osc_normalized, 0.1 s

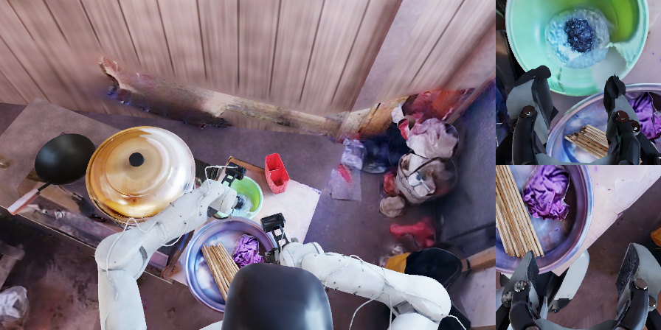R 359 -63 232, 34 16 -93, 43 -90 0, 89. L 550 118 136, 35 -12 -93, -34 -94 0, 52. Camera 65 33 1341, 47 3 -88, 11 -99 2

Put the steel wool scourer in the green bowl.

done
